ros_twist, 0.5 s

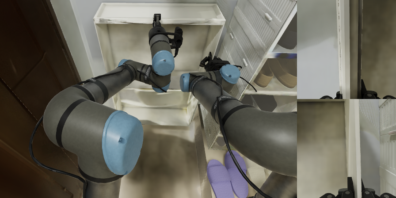R 738 -334 593, 99 -6 11, -6 -100 -2, 8. L 724 -32 776, 100 9 3, 3 0 -100, 13. Camera -60 -36 1140, 65 3 -76, 4 -100 0

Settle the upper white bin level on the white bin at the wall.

right_twist: {linear: {x: 0.006, y: 0.004, z: 0.016}, angular: {x: 0.02, y: 0.00, z: 0.00}}
right_gripper: {position: 0.000}
left_twist: {linear: {x: 0.005, y: 0.001, z: 0.023}, angular: {x: 0.03, y: 0.00, z: 0.00}}
left_gripper: {position: 0.000}
